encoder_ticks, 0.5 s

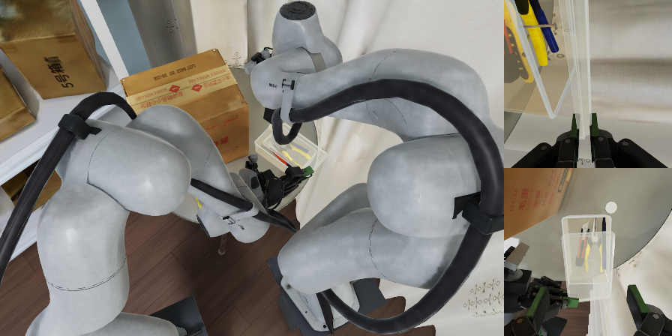R joints 16 -26 -30 -153 -16 129 -24, 376 -320 216, 0 0 -100, 43 -90 0, 91. L joints -31 34 -24 -138 -149 116 97, 242 -338 84, 13 -98 -18, 4 -17 98, 15. Camera -119 5 1055, 41 -19 -89, -42 -91 0
2233,1755,1703,307,1861,3518,1774,91,1695,2431,1778,478,350,3365,3149,15

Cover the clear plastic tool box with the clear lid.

2233,1755,1703,306,1861,3518,1774,91,1692,2450,1784,485,353,3359,3151,0
